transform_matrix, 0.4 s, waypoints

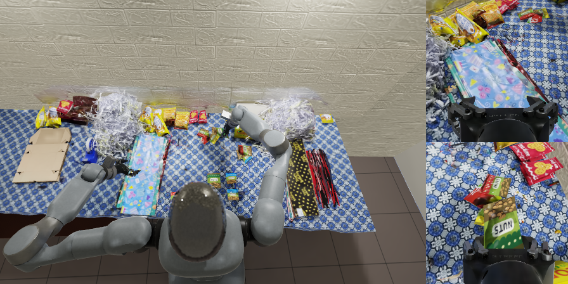R 673 -134 76, 17 28 -94, 93 -36 7, 72. L 420 402 158, 48 -33 -81, -61 -79 -4, 101. Camera -90 -27 1339, 48 -3 -88, -4 -100 1
right matrix: 0.320 0.931 0.174 0.673 0.891 -0.359 0.279 -0.134 0.323 0.066 -0.944 0.076; gripper: 0.072
left matrix: 0.629 -0.608 0.485 0.420 -0.513 -0.793 -0.329 0.402 0.584 -0.042 -0.810 0.158; gripper: 0.101

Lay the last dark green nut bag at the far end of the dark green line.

right matrix: -0.073 0.993 0.094 0.627 0.967 0.047 0.251 -0.112 0.245 0.110 -0.963 0.080; gripper: 0.067
left matrix: 0.629 -0.607 0.485 0.420 -0.512 -0.794 -0.329 0.402 0.585 -0.041 -0.810 0.158; gripper: 0.102
